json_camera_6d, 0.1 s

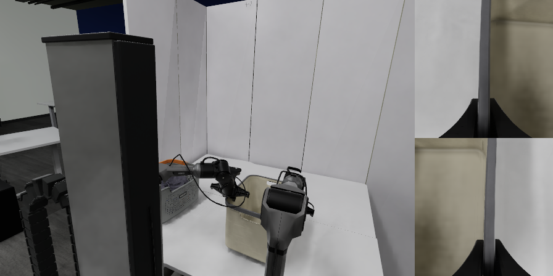R 319 299 956, 16 69 70, 87 23 -43, 5. L 110 261 1063, 27 64 72, 89 13 -44, 5. Camera 758, 0 -96 -29
{"right": {"position": [0.319, 0.299, 0.956], "rotation": [0.457, -0.685, 0.568, 0.875, 0.229, -0.427], "gripper": 0.005}, "left": {"position": [0.110, 0.261, 1.063], "rotation": [0.372, -0.758, 0.536, 0.890, 0.126, -0.439], "gripper": 0.005}}

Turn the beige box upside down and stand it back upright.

{"right": {"position": [0.318, 0.285, 0.967], "rotation": [0.446, -0.711, 0.544, 0.874, 0.213, -0.438], "gripper": 0.000}, "left": {"position": [0.111, 0.256, 1.072], "rotation": [0.396, -0.717, 0.573, 0.873, 0.101, -0.477], "gripper": 0.000}}
